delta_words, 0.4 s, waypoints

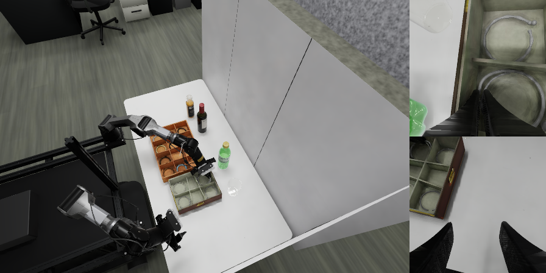R -102 927 178, 49 79 36, 59 1 -81, 50. L 20 1093 476, 39 87 -31, -86 22 -46, 4. Camera 1133, 0 83 55, 100 0 0

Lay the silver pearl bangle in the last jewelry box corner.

R down 1 near 1 tipaway 0 open 1 L right 2 down 1 away 2 tipright 1 open 15
